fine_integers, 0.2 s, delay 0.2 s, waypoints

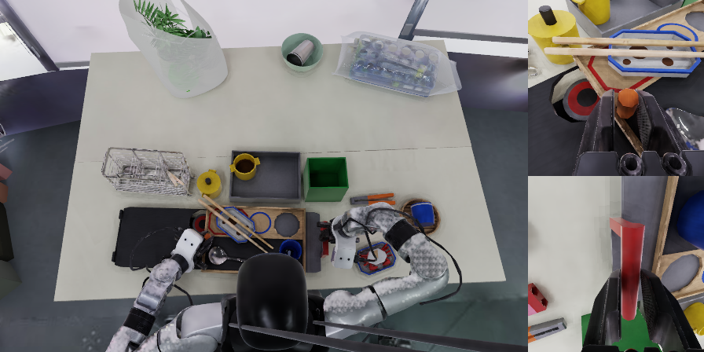R 208 -149 76, 3 33 -94, 6 94 34, 15. L 223 154 63, 68 -52 -51, -61 -79 0, 17. Camera -26 20 1103, 37 -1 -93, -3 -100 0
20820,-14899,7638,931,30762,5309,1509,22304,15439,6258,23537,-8011,13328,1692

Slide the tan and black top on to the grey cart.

20834,-14497,7552,1146,30741,5404,0,21655,12360,6150,22789,-8791,12976,1070
